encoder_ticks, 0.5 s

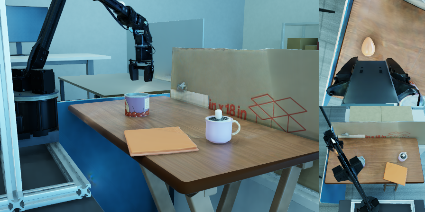R joints 29 29 -10 1 69 10, 351 196 78, 1 1 -100, 33 -94 -1, 51. Camera -118 -702 197, 50 84 -20, 86 -51 0
2383,2377,1931,2063,2837,2164,51

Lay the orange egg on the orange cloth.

2403,2421,1915,2061,2803,2182,52
